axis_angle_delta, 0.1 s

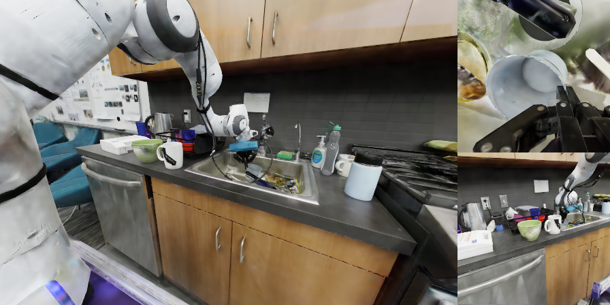R 705 -212 117, 19 -15 -97, -15 97 -18, 5. Camera -47 -371 422, 90 32 -28, 35 -94 3

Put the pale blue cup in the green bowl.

position: -0.6 -0.1 0.8; rotation: -0.21 0.96 -0.18 1.1; gripper: 0.0
